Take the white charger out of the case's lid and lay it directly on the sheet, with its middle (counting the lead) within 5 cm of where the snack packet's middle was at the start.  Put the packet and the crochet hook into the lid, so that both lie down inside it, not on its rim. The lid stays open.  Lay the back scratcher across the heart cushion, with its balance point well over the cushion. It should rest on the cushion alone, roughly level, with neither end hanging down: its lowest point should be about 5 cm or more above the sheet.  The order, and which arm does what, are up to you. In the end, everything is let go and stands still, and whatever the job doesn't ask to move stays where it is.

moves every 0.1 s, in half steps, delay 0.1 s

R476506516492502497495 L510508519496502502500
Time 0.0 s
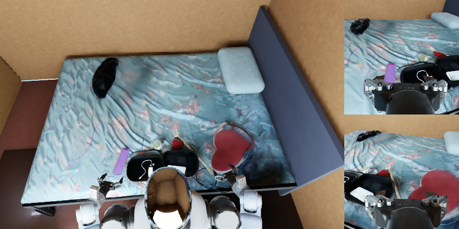C558 R567807355471558576594502535104e575765211 L409810343519559578598497479104e425769201

R453512534486506497495 L521514538494502503500
R438500541490502497500e670438551 L524510542494504503500e435514528
R435506530486502497493e723398590 L528512543494504503500e427510534
R432522522478502494494e712408641 L532516545492506503500
R423524525478502494500e670446684 L538516550492506501500
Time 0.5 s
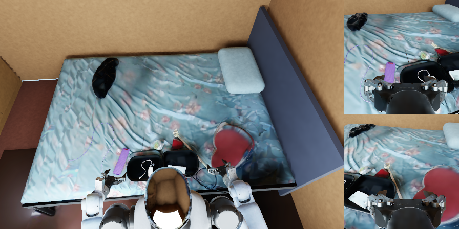C558 R556809364477568570596504528095e601759227 L414814354518564574598498478104e409770208

R444516521485500493500e603476648 L524520526492506503500
R444512519487500493494e560504640 L526522524492506503500
R436512522486504495494 L527522539492504503500e384458584
R429510528486502495500 L532522543490506505500e384460604
R448506521490500497500e504530617 L524518528492504503500
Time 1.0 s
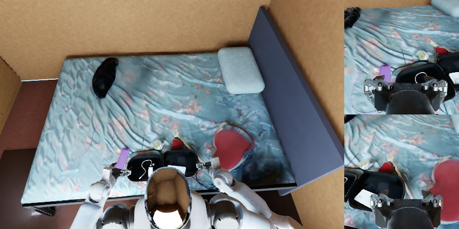C558 R540815368483579559597503523089e620760263 L421819363518571568597499475104e380760225

R452506520494502497494e487536597 L523516530494504503500
R441516513490504497494 L529522539492504501500e441482595
R427516514488502499495 L530522545492506503500e440478613
R447510513494502499500e463538577 L519514532494504503500
R451510510496502498494 L523514532494504503500
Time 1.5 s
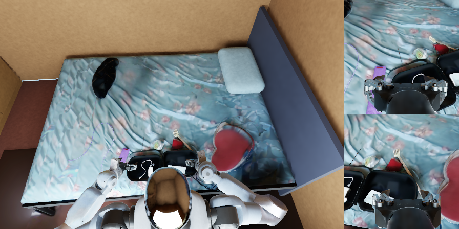C558 R526818371487584553598503520083e612773287 L427823371519576563596500472104e366757248

R440518503494502497494 L529520539492502503500e476494594
R426520501494500499500e440544565 L530524545492504505500e477488606
R450516500e473508560 L521514534496504504500
R454514500496500498494 L521514534496504504500
R442520495494502497494 L529522537492502503500e496494588
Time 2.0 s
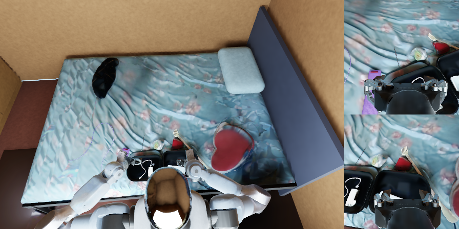C558 R511822370488587548598503518076e602777305 L433828379518580557595500470104e363757267

R438520499496502496500 L534522543492504503500e499490600
R460514500e476438608 L523512534496504504500
R458512498498498496494 L523514534494502503500
R445520489494500497494 L531524535490502503500e511490581
R435520490496502496495e425442604 L534524543492504503500
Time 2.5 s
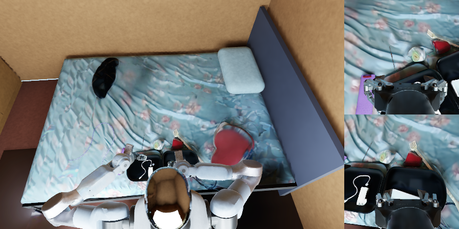C558 R496827367490589544598503517067e594764333 L441834387517585550594500467104e364756286

R458514496e443450575 L521514532
R460514498498500496494 L521518530494502503500
R449522487494502497494 L529526533490504505500e521482578
R437522482496502498500e417474553 L536524541492504505500
R459514490e438470543 L521514532
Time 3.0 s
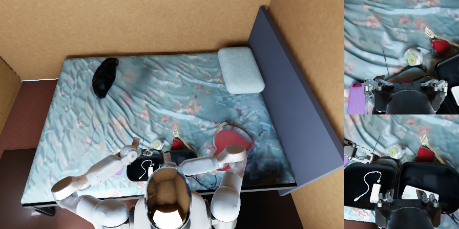C558 R482832363492591541599502515060e577757349 L449839396516589544593500464104e369754304

R459514492498500498494 L522518528494502503500
R447520483494502497494 L527526531492502503500e532478569
R438524476492504497500e418496523 L537526539492504505500
R459518486e440480523 L521518530494502503500
R460522494498502498494 L522520528494502503500
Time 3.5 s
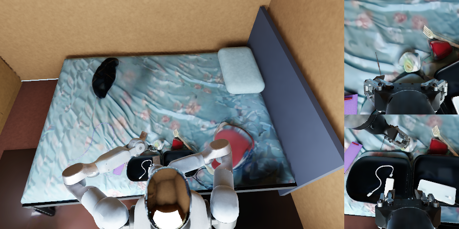C558 R469836358494593537599501514055e559755355 L457844403515591538593500462104e378751320

R453534490496502498494 L525530530492502503500e543476562
R447538483494502497495e431500506 L535530533492504503500
R465528491e447482511 L517520530493502505500
R483528511 L510522519e529478537
R493534513 L509524517e523478530
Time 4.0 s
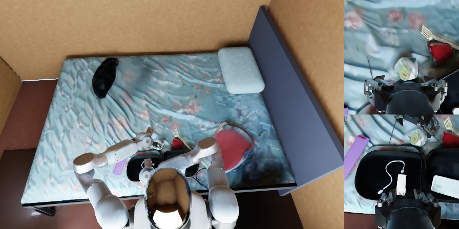C558 R459843356495594534599500513049e546754357 L463851409514594532592500460104e387748331

R495536510 L505524514
R493528505e484492503 L505520510
R495524506e486486505 L505514510e516478522
R497516510 L505514508e518470526
R499514508 L501508508
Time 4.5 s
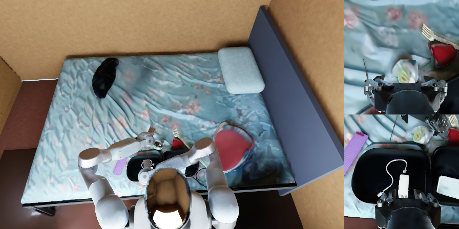C558 R457850357496594534599500513049e543754357 L465855412513594532592500460104e391744337

R498512504 L501508506
R498512502 L504508504e515476517
R498512504 L506508505e518468524
R498514504 L499506508
R500510502e494492503 L499504506
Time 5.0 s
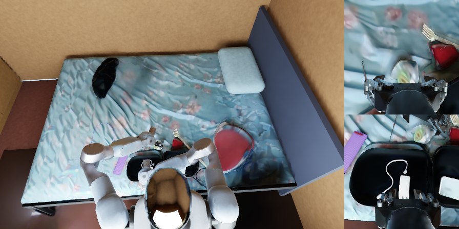C558 R456853358496594534599500512049e542754357 L465857413513594532592501460104e394740341

R500504500e496490504
R502498504 Le507486509
Le507486509
hold
hold
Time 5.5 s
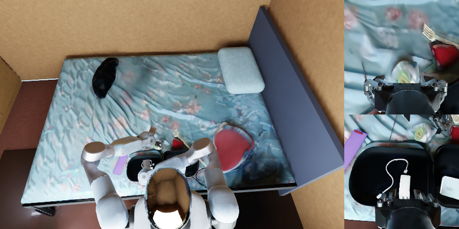C558 R456853358496594534599500513049e541754357 L465857413513594532592501460104e396738342

hold
hold
R499518508500508500500 L506520503
R499534516500514500500 L511536507
R499538514498510500500 L510540505
R501532512498506500500 L503536508e529502515
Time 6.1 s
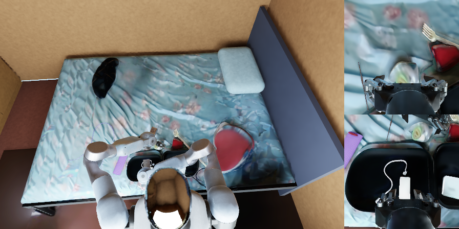C558 R456858361498594534600500506049e540756356 L467863414513594531592500461104e399740343

R501522508 L501524510e525492516
R500516502 L497514506
R498508500500500500460 L495504506500500500460
R498504498500500500460 L500502502500500500460
R498502498500500500464 L500502500500500500460
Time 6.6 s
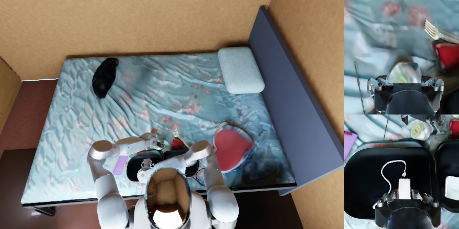C558 R456861362498594534600500505032e540758355 L467866416513594532592500460083e402740345

R500502498500500500469 L500500498500502500460
R500502498500498500469 L500500500500500500460
R500502498500500500469 L500502500500500500460
R500456498 L496460500
R500410498 L496420502
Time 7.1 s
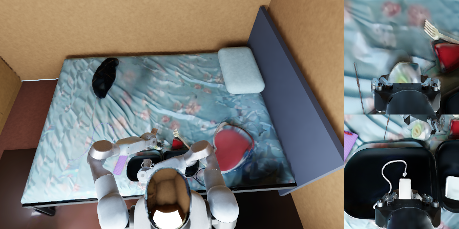C558 R458859361500594534600498505032e540756356 L467865415513594531592501460083e400738344

R501380506e528452523 L482396504
R514380505e534446523 L470394501
R510430501 L476438500e473448492
R496472502 L498476502e498474502
L507500493
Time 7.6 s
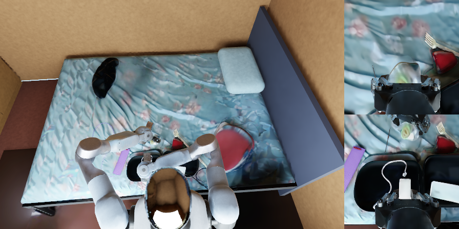C558 R459839362499594534600500505032e545747360 L461846416513594532592501461083e393727342

L505500494
L504500496
L504500498
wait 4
R527500508500498500490 L472498494
R557500515500496500490 L445496489500498500490
R555500515 L436498492
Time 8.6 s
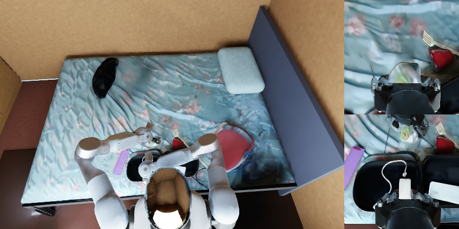C558 R465838364498594534600500506032e550745360 L458846414514594531592499461083e391725341

R551500513500494500490e545458508 L441496491e475472484
R559498517500494500490e554450507 L437496486500498502490e474466480
R576498527502496498490 L419494487
R570502522500494500490 L423496483500496502490
R568502524 L427496482
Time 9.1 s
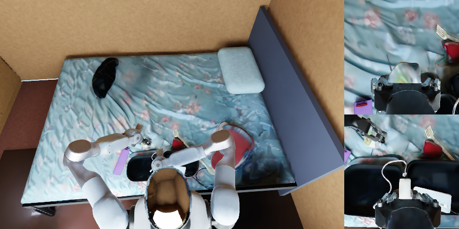C558 R480838369496594534600500510032e566737360 L442845411512594531593500463083e382720334

R566500528500496498490e559464489 L428496480502496500490
R559504537500494498490e551464488 L428496474
R554506547 L431498468e469472465
R552508553502498500490 L437498466500498502490e475470468
R530510565502496500490 L444496457500496502490
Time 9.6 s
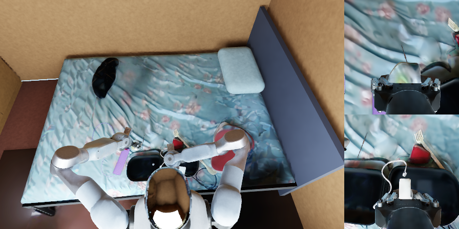C558 R494839379494594533599501514032e578732357 L425844404512594532594500465083e373716324

R512514571 L457498444
R499512574502498498490 L465500439500498502490
R482512569502496498490e479518506 L492500437
R466514565e467526509 L518500437500498500490
R458516563500498500490 L532502435
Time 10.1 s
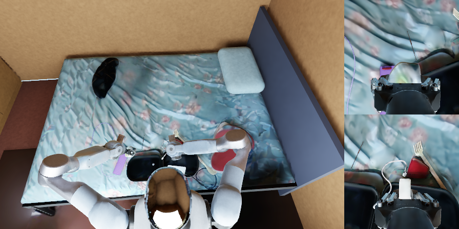C558 R491842395494594534598500519032e577732358 L420844389510594532595501468084e366714315

R457516558 L540504437500498500490
R455516556500498500490 L547506442500496500490
R451518550 L553506440
R460534545500498500490e454542502 L546524452
R465550537e456552496 L544542462498500498490
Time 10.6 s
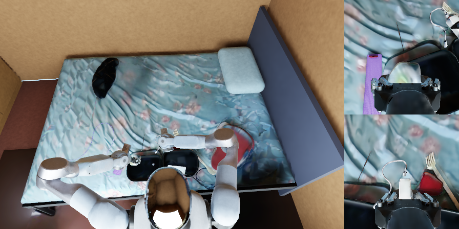C558 R478846408492594534597500523032e564737360 L431846376509594533596501470084e366716314

R473556528 L535546465
R486534519 L520530476
R499530512 L507528489
R504536504 L500532500
R502540498e495538488 L496534502e506530505
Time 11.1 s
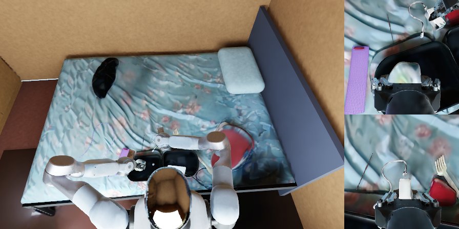C558 R474856412492594533598501522032e558745360 L436855371510594532596499471084e368722318

R504532500e499538488 L496528504e502526500
R502526498 L496522502
R502520500 L496518504
R500516500 L498514504
R500516500 L498512504
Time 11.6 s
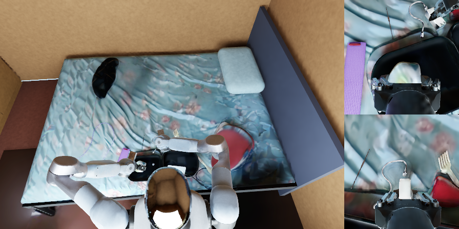C558 R475861412492594533598501522032e557750358 L436860371510594532596500471084e369726319

R502516500 L498512504
R502516500e501522490 L498512504
R502516500e501524490 L496512504
R502512496500500500516 L496506504502500502517
R504504500500500498516 L496502504502500502517
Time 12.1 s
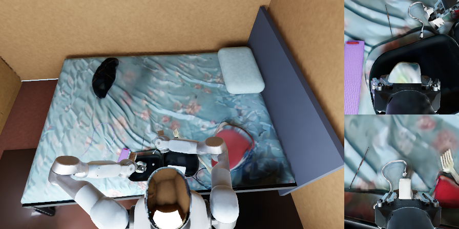C558 R474864412492594533597500522032e556753357 L436863371510594532596500471084e370727320

R502504498500500500514 L498502502500500502515
R500504498500500500505 L498502502500500500506
R502504498
R502504498 L496500502
hold
